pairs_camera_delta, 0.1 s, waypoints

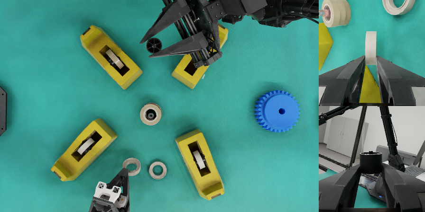R -9 -101 495, -78 52 -34, -47 -85 -22, 22. L -78 157 663, 29 -70 66, -1 68 73, 11. Camera 722, 0 -2 -100

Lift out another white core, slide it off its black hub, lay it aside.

R: position x=-3 y=+8 z=-5 rotation rx=-12.1 ry=+5.0 rz=-6.8 grip=-22 | L: position x=-1 y=-4 z=+13 rotation rx=+0.7 ry=+0.0 rz=+0.0 grip=-11
